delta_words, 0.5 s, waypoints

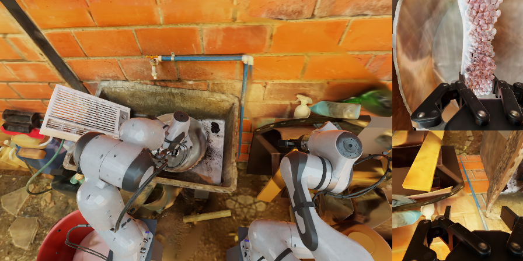R 417 780 428, 3 87 48, -100 -1 8, 89. L -91 1105 552, -13 99 0, 18 3 98, 46. Camera 1187, 2 85 53, 100 -2 0

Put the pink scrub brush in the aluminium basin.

L right 10 down 33 away 14 tipaway 2 ccw 1 tipright 1 close 40
